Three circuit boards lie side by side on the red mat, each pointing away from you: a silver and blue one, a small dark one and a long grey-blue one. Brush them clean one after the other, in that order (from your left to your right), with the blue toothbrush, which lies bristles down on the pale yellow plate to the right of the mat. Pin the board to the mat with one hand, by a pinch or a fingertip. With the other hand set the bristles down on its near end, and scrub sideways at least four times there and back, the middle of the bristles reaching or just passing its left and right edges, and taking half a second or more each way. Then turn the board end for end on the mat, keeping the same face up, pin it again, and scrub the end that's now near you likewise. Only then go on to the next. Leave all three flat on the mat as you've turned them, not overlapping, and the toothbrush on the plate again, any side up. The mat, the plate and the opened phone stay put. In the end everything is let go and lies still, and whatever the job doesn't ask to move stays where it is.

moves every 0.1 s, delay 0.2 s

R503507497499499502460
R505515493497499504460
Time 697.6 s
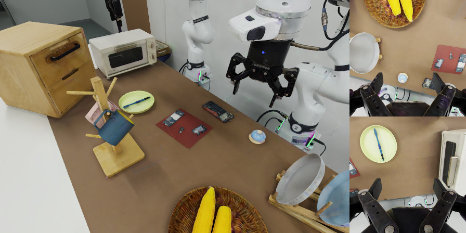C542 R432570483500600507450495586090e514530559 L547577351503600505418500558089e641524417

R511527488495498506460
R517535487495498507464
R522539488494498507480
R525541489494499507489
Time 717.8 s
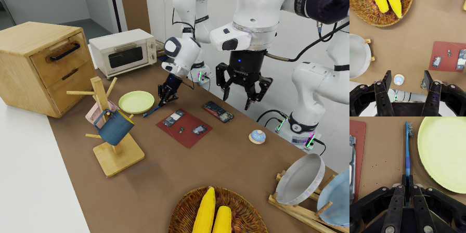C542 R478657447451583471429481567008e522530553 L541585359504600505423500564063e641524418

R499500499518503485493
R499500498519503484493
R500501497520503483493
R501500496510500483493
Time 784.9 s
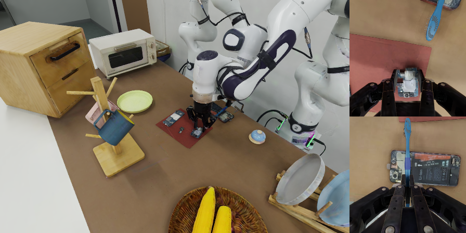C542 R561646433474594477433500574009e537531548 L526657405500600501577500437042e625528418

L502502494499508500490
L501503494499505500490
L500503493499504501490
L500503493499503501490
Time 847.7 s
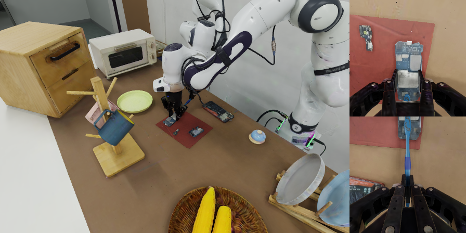C542 R518649452484597480422500563009e539526566 L497658426501600500422501563039e603539423

L500500500500500500490
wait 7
R500502500 L500502500
R500503499 L500503500
R500504499 L500503500
R500505499 L500503500
R500506499 L500503500
R499506499 L500503500
R499507499 L500503500
R499507499 L500503500
R500507499 L500503500
R500507499 L500503500
R500508498 L500503500
R499508498 L500503500
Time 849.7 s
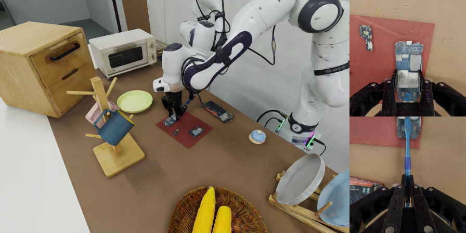C542 R518650452484597480422500563009e538526566 L497658426501600500422501563039e603539423

R499508498 L500503500
R499508498 L500503500
R499508497 L500503500
R500500500500500500492 L500500500
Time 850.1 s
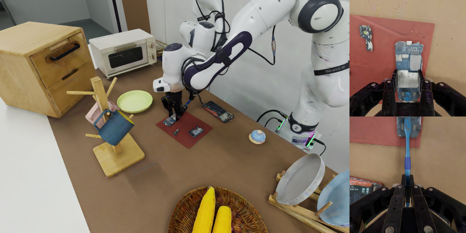C542 R518650452484597481422500563009e538526565 L497658426501600500422501563039e603539423

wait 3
R500500500502489502492 L500501500
R500500500504478504492 L500503500
R500500500505468506492 L500503500
R500501500506464507492 L500503500
R500501500504473505492 L500503500
R500501499502484503492 L500503500
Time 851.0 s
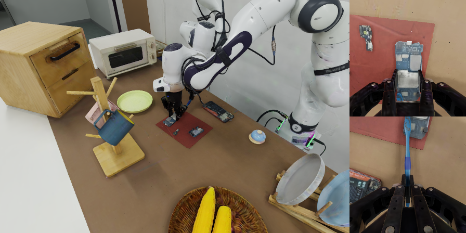C542 R518650452484597481409494542009e538526565 L497658426501600500422501563039e603539423

R500501499497515497492 L500503500
R499502499493541492492 L500503500
R499502499490558489492 L500503500
R499502499492547491492 L500503500
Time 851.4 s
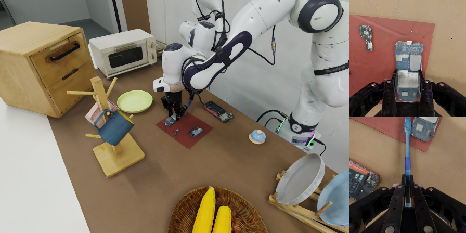C542 R518650452485597481411495546009e538526565 L497658426501600500422501563039e603539423

R500502499491552490492 L500503500
R500501500493537493492 L500503500
R500501500495524495492 L500503500
R500501500501489502492 L500503500
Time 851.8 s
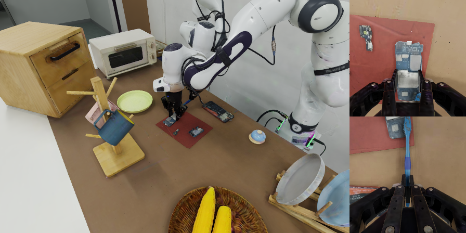C542 R518650452484597482445507583009e538526565 L497658426501600500422501563039e603539423

R500501500505460508492 L500503500
R500501500509439512492 L500503500
R500501500510432513492 L500503500
R499502499508447511492 L500503500
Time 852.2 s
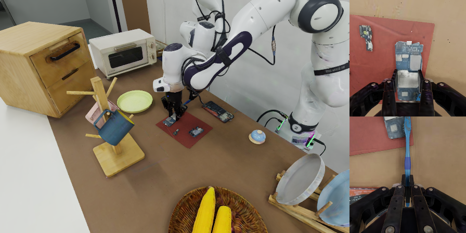C542 R518650452485597482427501568009e538526565 L497658426501600500422501563039e603539423

R499502499505468507492 L500503500
R499503499503483504492 L500503500
R498503499498514498492 L500503500
R497503499493540493492 L500503500
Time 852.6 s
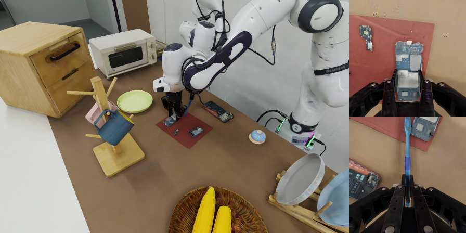C542 R519650452485597481407492535009e538526565 L497658426501600500422501563039e603539423

R497503499491558489492 L500503500
R498503499492547491492 L500503500
R499503499491552490492 L500503500
R500503499493537493492 L500503500
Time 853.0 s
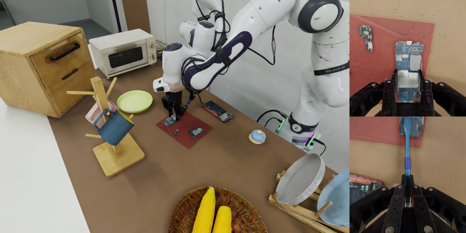C542 R518650453485597482428502570009e538526565 L497658426501600500422501563039e603539423

R500503499495524496492 L500503500
R500503499501488503492 L500503500
R499503500505459508492 L500503500
R499503500509441512492 L500503500
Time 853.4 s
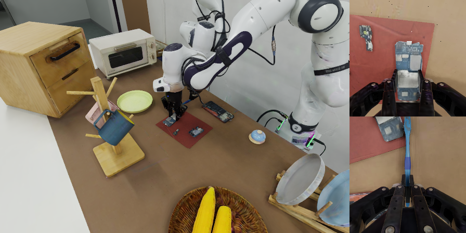C542 R518650452485597482449508586009e538526565 L497658426501600500422501563039e603539423

R499503499507451510492 L500503500
R499503499508445511492 L500503500
R498503499506460508492 L500503500
R498504499504474506492 L500503500
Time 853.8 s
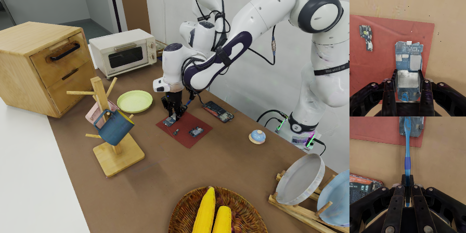C542 R519650452485597481416497555009e538526565 L497658426501600500422501563039e603539423

R498504499498509499492 L500503500
R498504499494538493492 L500503500
R499504499491556490492 L500503500
R498504499492546492492 L500503500
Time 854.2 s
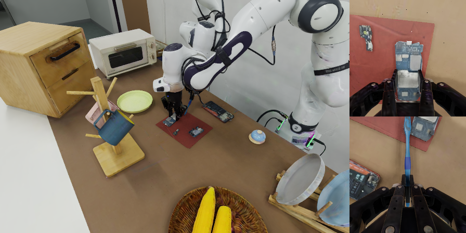C542 R519650452485597481409494542009e538526565 L497658426501600500422501563039e603539423

R499504499491551491492 L500503500
R498504499494536494492 L500503500
R498504500496523496492 L500503500
R498504500501488503492 L500503500
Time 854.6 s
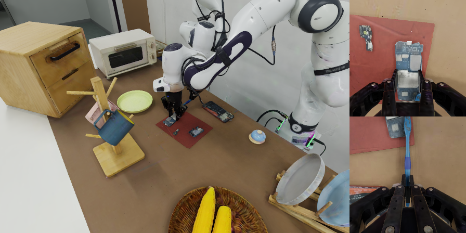C542 R519650452485597482442506581009e538526565 L497658426501600500422501563039e603539423

R499504500506459509492 L500503500
R499504500509441512492 L500503500
R499504499507452510492 L500503500
R498505499508447511492 L500503500
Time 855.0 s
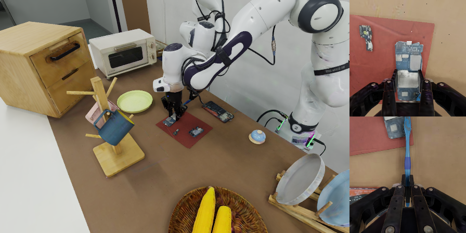C542 R519650452485597482433504574009e538526565 L497658426501600500422501563039e603539423

R498505499506461508492 L500503500
R498505499504474505492 L500503500
R498505499498509499492 L500503500
R499505499493538493492 L500503500
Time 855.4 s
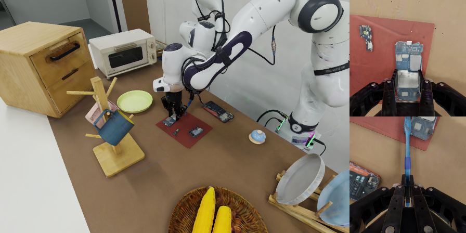C542 R519650453485597481408493537009e538526565 L497658426501600500422501563039e603539423

R499505499490557489492 L500503500
R499504499492547491492 L500503500
R499505499491552490492 L500503500
R499504499493537493492 L500503500
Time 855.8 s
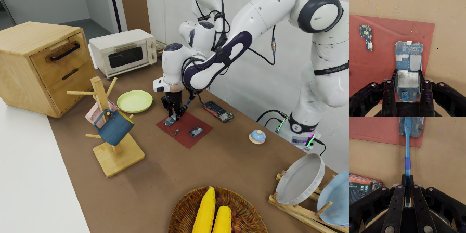C542 R518650453485597482428502569009e538526565 L497658426501600500422501563039e603539423

R500504499495524496492 L500503500
R500504499501488503492 L500503500
R500504499505459508492 L500503500
R499504499508441512492 L500503500
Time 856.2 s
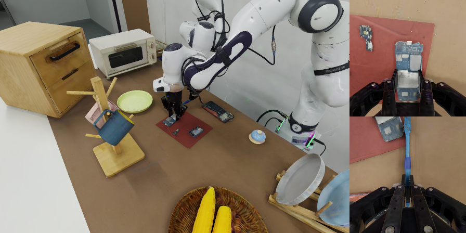C542 R518651452485597482449508586009e538526565 L497658426501600500422501563039e603539423

R499504499507451510492 L500503500
R499505499508445511492 L500503500
R499505499506460508492 L500503500
R499505499504474506492 L500503500
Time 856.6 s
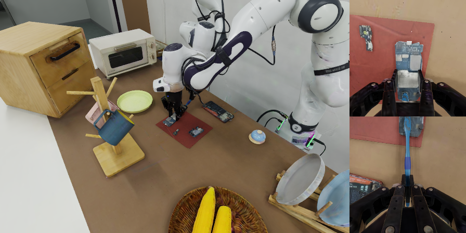C542 R518650453485597482416497555009e538526565 L497658426501600500422501563039e603539423

R498505499498509499492 L500503500
R498505498493538493492 L500503500
R498505498491555490492 L500503500
R498505499490561489492 L500503500
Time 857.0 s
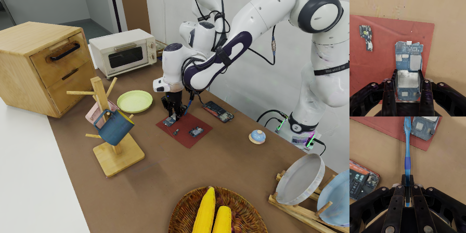C542 R519651453485597482412495547009e537526565 L497658426501600500422501563039e603539423

R499505499492543492492 L500503500
R499505499495524496492 L500503500
R499505499497511498492 L500503500
R499505499498505500492 L500503500
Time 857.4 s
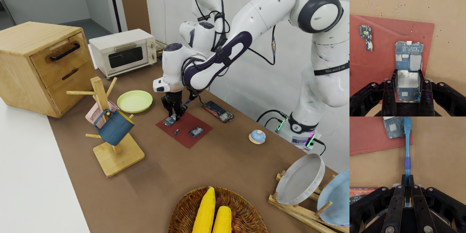C542 R518651453485597482444507583009e538526565 L497658426501600500422501563039e603539423

R499505499 L500503500
R500505499 L500503500
R499504499 L500503500
R499504499 L500503500
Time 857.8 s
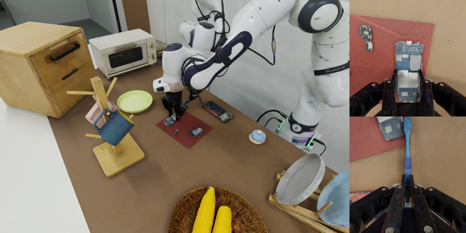C542 R518651452485597482448508585009e537526565 L497658426501600500422501563039e603539423

R499502499 L500503500
L500503500
L500503500
L500503500
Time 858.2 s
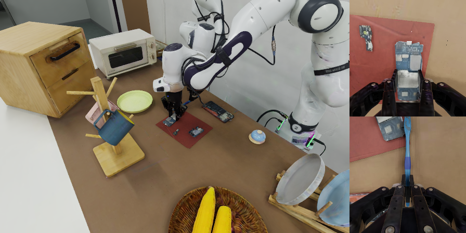C542 R518652452484597481448508585009e537526564 L497658426501600500422501563039e603539423

L500503500
R502493502 L500503500
R504487504 L500503500
R517484507 L500503500
R531483511 L500503500
R537484514 L500492500
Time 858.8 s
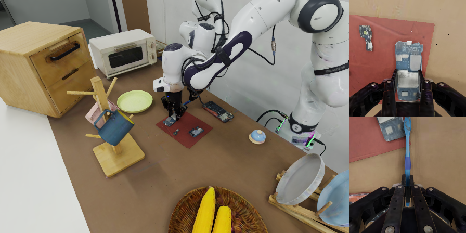C542 R519651452484597480448509585009e538526565 L497658426501600500422501563039e603539423

R537486517 L500482500
R524489515502498500492 L500481498
R512492513503496500492 L500479497
R504494510504492501492 L501481497500523500490
